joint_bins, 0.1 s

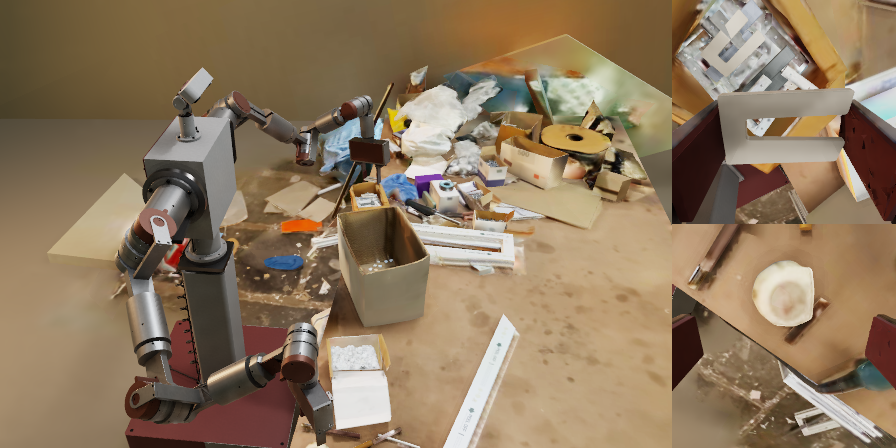R joints 146 -33 -108 -81 63 123 -30, 438 -632 141, 4 2 -100, 55 -83 0, 83. L joints -128 -57 114 -108 -52 116 -101, 516 485 167, 12 -10 -99, 88 -44 16, 53. Camera 584 -1497 1311, -9 82 -56, 99 10 0

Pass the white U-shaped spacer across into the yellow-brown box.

128 128 128 128 128 128 128 254 130 124 130 132 135 129 109 39
